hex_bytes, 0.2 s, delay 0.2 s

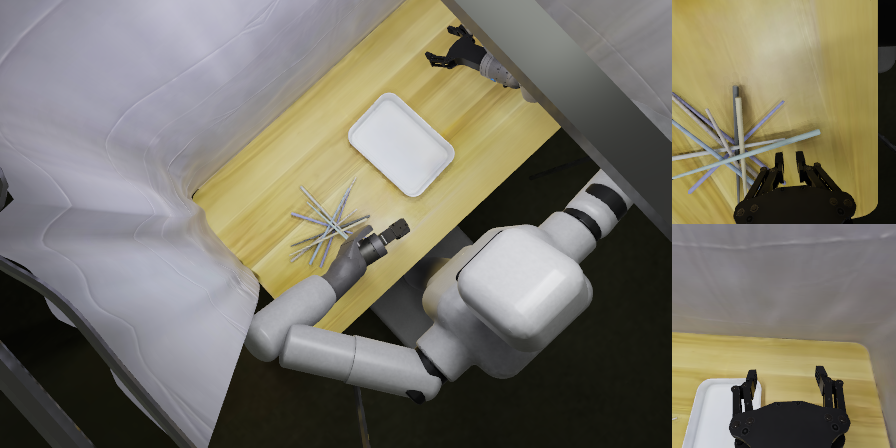R 249 1125 470, -61 58 54, 65 -2 76, 72. L 72 1379 -12, 0 100 1, 53 1 -85, 16. Camera 1457, 0 100 4, 100 0 0

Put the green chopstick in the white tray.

8008008008008008000008128058067F7817BBBC70
